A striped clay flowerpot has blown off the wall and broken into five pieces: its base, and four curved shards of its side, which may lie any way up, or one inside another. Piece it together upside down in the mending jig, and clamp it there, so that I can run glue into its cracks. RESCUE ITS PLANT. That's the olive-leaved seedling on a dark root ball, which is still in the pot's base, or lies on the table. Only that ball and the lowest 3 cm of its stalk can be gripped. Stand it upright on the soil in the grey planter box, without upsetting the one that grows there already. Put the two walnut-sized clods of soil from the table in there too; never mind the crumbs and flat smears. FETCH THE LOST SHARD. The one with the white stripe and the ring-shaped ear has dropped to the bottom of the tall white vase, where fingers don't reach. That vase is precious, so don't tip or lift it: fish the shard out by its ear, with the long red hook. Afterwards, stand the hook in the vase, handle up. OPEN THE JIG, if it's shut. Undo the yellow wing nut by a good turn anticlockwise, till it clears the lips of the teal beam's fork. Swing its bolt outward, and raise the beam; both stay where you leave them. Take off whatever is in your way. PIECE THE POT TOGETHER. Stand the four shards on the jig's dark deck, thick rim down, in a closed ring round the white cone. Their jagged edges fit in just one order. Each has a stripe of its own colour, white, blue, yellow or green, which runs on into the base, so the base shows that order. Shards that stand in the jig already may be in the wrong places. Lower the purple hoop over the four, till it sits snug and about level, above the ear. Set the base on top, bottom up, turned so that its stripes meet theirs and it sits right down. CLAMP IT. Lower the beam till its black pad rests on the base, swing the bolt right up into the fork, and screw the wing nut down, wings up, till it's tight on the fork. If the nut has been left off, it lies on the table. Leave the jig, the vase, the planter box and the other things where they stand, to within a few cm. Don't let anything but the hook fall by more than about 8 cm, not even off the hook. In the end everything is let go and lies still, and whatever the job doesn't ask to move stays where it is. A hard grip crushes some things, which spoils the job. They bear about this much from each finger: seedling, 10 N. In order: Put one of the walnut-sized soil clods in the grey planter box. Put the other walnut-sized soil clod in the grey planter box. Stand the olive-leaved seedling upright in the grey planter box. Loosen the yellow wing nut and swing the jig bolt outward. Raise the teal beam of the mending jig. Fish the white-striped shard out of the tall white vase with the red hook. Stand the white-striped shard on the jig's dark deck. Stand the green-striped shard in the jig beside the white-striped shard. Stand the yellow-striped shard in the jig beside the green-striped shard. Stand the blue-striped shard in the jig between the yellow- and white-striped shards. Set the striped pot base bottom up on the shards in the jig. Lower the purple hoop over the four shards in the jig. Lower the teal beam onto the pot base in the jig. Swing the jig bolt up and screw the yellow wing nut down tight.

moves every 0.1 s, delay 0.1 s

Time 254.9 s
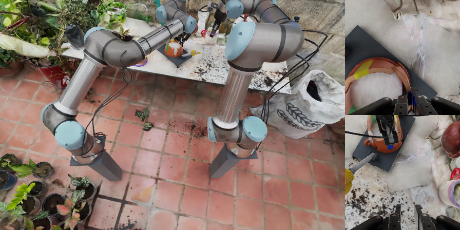C561 R562695498484598511538496593025 L516721504511599495599488490009

L496499500
L497499500500499500516
L498499500500499500516
L498499500500499500516
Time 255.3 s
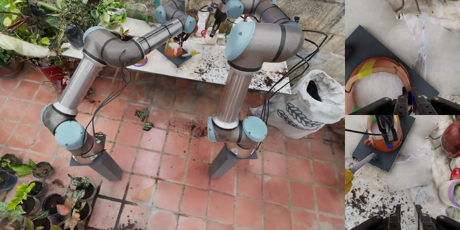C561 R562695498484598511538496593025 L515721504511599495599488490009

L499499500500500500516
L499499500500500500506
L500499500
hold
